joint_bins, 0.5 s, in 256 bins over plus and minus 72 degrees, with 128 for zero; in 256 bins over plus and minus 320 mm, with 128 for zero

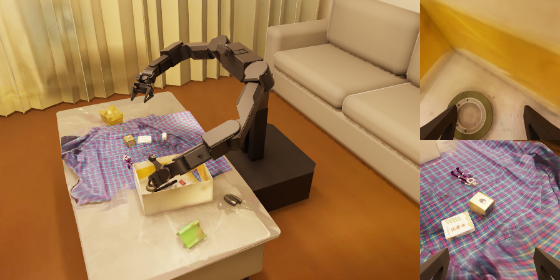R joints -53 61 64 -97 -71 13 26, 611 -229 183, 60 62 -50, 72 -70 0, 76. L joints 64 -39 -77 39 45 -55 -10, 697 294 34, 35 -57 -74, -88 -47 -6, 60. Torso joints 239. Base. Camera 1031 1646 1200, -34 -75 -56, -91 41 0

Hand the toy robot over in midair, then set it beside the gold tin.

128 128 128 128 128 128 128 196 142 115 133 154 161 131 86 155 128 128 128 128
